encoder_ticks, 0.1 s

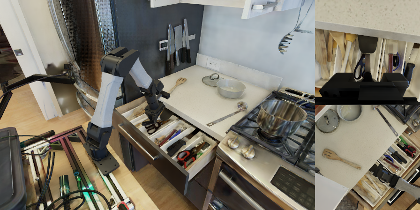R joints 16 120 64 -15 2 7, 362 100 -56, 32 5 -95, 15 -99 -1, 23. Camera -133 -518 601, 54 62 -57, 75 -66 -1
2225,3418,2774,1882,2071,2123,23

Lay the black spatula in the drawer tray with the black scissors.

2219,3458,2704,2121,2079,2100,0
